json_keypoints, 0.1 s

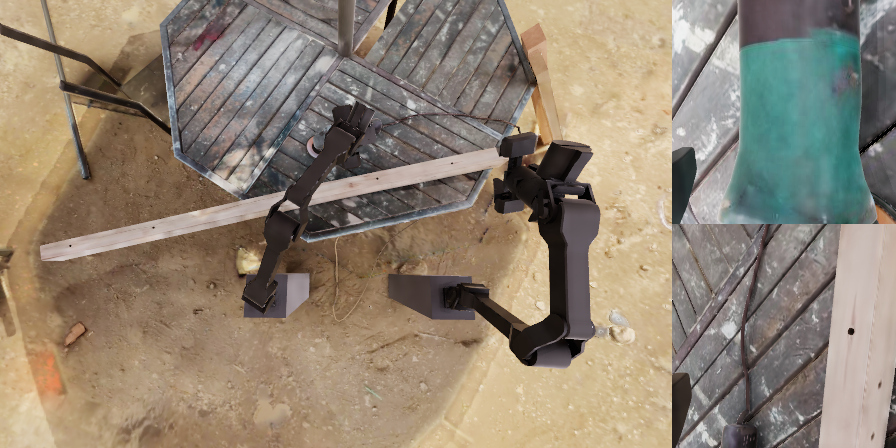R 350 -332 267, 70 -4 -72, -70 -24 -67, 82. L 530 46 91, 59 -2 -81, -79 -19 -58, 83. Camera 81 73 866, 19 1 -98, 1 -100 -1
{"right": {"points": [266.1, -326.8, 353.1, 385.5, -319.5, 301.3, 314.0, -344.1, 233.0]}, "left": {"points": [458.7, 48.5, 188.0, 488.7, 36.5, 61.5, 570.4, 56.2, 120.9]}}

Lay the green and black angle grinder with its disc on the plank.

{"right": {"points": [266.1, -326.7, 353.0, 386.1, -319.2, 301.7, 313.2, -344.2, 232.3]}, "left": {"points": [466.9, 51.1, 180.3, 495.6, 38.1, 53.3, 578.7, 58.3, 112.7]}}
